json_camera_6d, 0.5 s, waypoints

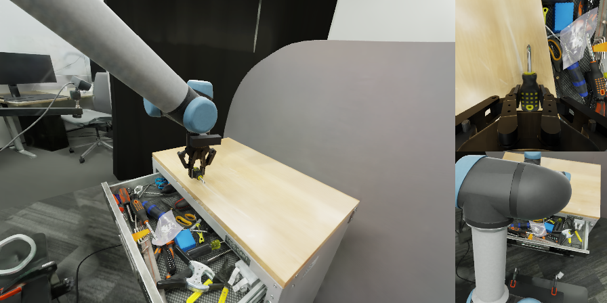R -109 73 674, -10 91 39, -88 10 -47, 29. Camera 383, 9 -91 -40
{"arm": {"position": [-0.109, 0.073, 0.674], "rotation": [0.470, 0.392, -0.791, -0.877, 0.105, -0.469], "gripper": 0.029}}

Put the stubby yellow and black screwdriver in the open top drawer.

{"arm": {"position": [-0.105, 0.047, 0.663], "rotation": [0.470, 0.394, -0.790, -0.878, 0.114, -0.465], "gripper": 0.000}}
